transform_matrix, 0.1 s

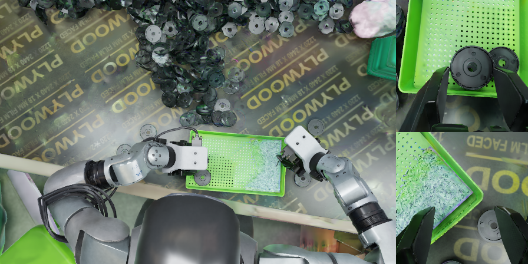R 217 -212 55, 30 39 -87, 76 -64 -3, 55. L 164 10 57, 2 -61 -79, -100 -6 2, 42. Camera 147 18 878, 10 0 -99, 11 -99 2
right matrix: 0.572 0.765 0.296 0.217 0.656 -0.644 0.395 -0.212 0.493 -0.031 -0.870 0.055; gripper: 0.055
left matrix: 0.062 -0.998 0.024 0.164 -0.791 -0.064 -0.609 0.010 0.609 0.019 -0.793 0.057; gripper: 0.042

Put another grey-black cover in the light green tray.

right matrix: 0.568 0.759 0.319 0.228 0.660 -0.651 0.374 -0.236 0.492 -0.002 -0.871 0.058; gripper: 0.056
left matrix: 0.037 -0.999 0.016 0.160 -0.793 -0.039 -0.608 -0.006 0.608 0.010 -0.794 0.059; gripper: 0.027
